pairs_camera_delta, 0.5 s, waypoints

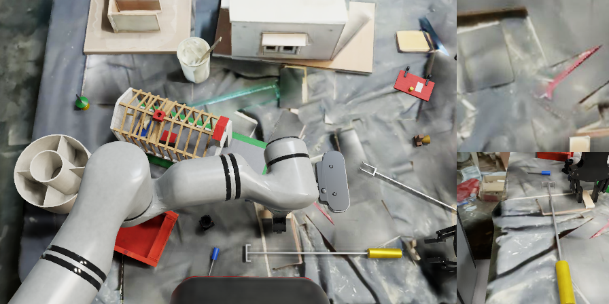R 389 185 784, -70 23 68, 0 -95 32, 29. L 97 124 844, 6 32 94, 3 95 -32, 28. Camera 853, -1 -32 -95

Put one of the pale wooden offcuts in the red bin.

R: grip=+1 | L: position x=+0 y=+0 z=+1 rotation rx=+0.1 ry=+0.0 rz=+0.0 grip=-10
